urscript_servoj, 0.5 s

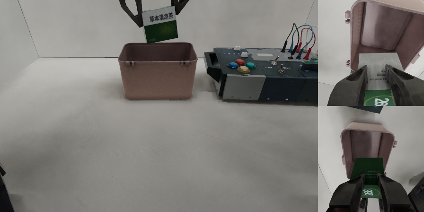R joints 22 32 -29 -161 -85 -73, 448 -28 236, -11 31 -94, -99 -10 9, 24. L joints -19 23 -8 157 -72 67, 432 68 216, -6 -38 -92, 98 15 -12, 24. Camera -99 10 327, 81 1 -59, 1 -100 -1
servoj([0.3899, 0.5590, -0.5051, -2.8171, -1.4881, -1.2668]) # right
rq_move(166) # right
servoj([-0.3378, 0.4081, -0.1421, 2.7412, -1.2498, 1.1670]) # left
rq_move(164) # left

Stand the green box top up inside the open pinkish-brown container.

servoj([0.4674, 0.5725, -0.5547, -2.9189, -1.4614, -1.2053]) # right
servoj([-0.4272, 0.4399, -0.2699, 2.8506, -1.2843, 1.1137]) # left
